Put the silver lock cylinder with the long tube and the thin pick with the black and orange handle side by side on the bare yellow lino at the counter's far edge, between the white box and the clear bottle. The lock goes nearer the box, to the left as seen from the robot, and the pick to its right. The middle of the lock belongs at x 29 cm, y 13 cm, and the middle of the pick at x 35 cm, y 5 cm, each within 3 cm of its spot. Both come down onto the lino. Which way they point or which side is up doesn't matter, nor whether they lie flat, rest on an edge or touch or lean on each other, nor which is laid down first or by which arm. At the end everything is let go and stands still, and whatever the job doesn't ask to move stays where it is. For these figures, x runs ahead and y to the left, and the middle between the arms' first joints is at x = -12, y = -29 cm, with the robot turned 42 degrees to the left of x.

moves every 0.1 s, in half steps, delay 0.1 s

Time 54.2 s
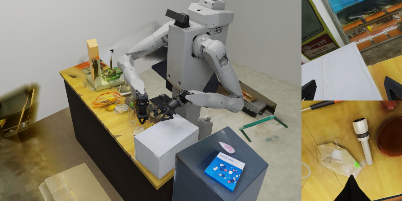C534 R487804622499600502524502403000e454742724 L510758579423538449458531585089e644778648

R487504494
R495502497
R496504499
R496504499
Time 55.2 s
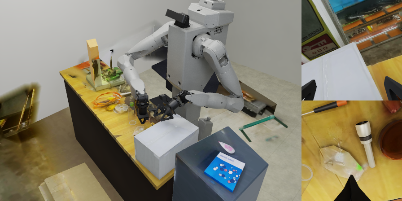C534 R486805622500600502524502403005e454743724 L510758579423538449458531585089e644778648

R530514499494474491530
R535518502496470492510e494492498
R543516500496474492500e496494495
R538506497496480492500
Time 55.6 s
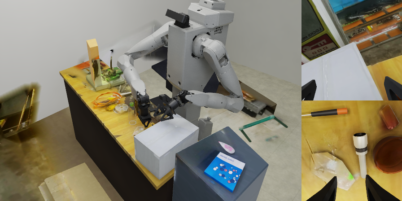C534 R491809622505600499540497408039e454742724 L510758579423538449458531585089e644778648

R535496488495484494500
R529498496498488496500
R521506497497492498500
R514514500
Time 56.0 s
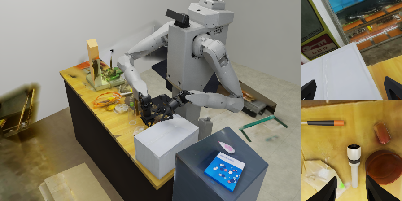C534 R496809620508600496548493412039e454743723 L510758579423538449458531585089e644778648

R512516503
R512516503
R511518502501498498500
R507518500e515520503
